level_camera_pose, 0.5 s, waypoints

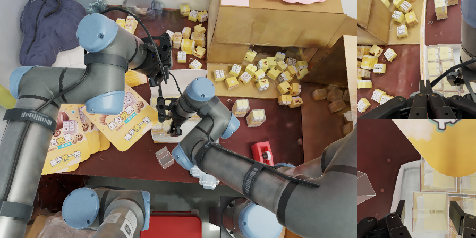R -29 880 311, -34 94 -4, -10 0 99, 58. L -35 628 403, 41 87 28, 5 28 -96, 1. Camera 968, 1 93 36, 100 -1 0
R493720328466594496490500599058 L491657351541587528505528404001

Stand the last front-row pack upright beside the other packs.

R493721327466594496490500599057 L491657351541587528505528404000
